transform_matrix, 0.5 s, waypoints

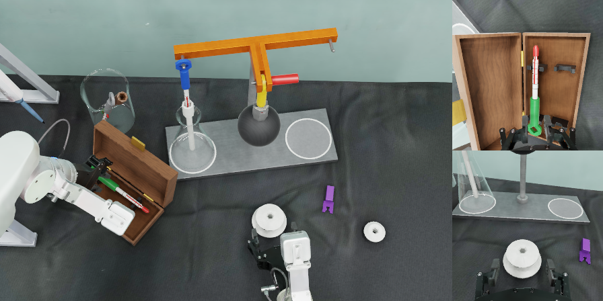R 482 -48 49, 90 23 -36, 24 -97 0, 66. L 562 287 56, 36 -24 -90, -76 49 -43, 23. Camera 106 15 1126, 45 3 -89, 7 -100 0
right matrix: 0.353 0.243 0.903 0.482 0.090 -0.970 0.226 -0.048 0.931 0.001 -0.364 0.049; gripper: 0.066
left matrix: -0.548 -0.756 0.358 0.562 -0.836 0.494 -0.237 0.287 0.002 -0.429 -0.903 0.056; gripper: 0.023

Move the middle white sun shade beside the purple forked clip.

right matrix: 0.359 0.256 0.898 0.514 0.095 -0.967 0.238 -0.040 0.928 0.000 -0.371 0.039; gripper: 0.067
left matrix: -0.547 -0.757 0.358 0.562 -0.837 0.493 -0.236 0.287 0.002 -0.429 -0.903 0.056
